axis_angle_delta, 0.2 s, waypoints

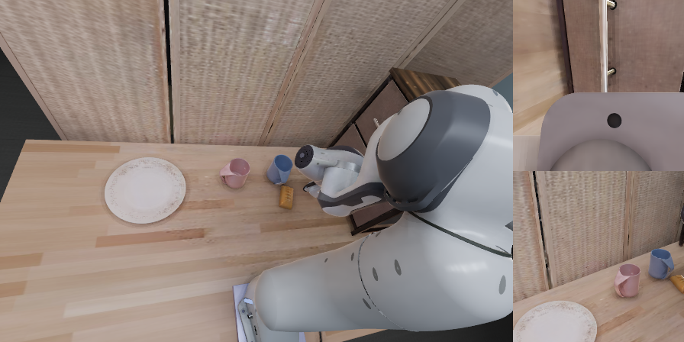R 306 -313 174, -6 -83 -55, -3 -55 84, 33. Camera -1 251 804, 49 -30 -82, -16 -95 26

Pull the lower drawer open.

position: -0.3 -4.0 -1.8; rotation: -0.53 -0.04 0.84 5.0; gripper: 3.4
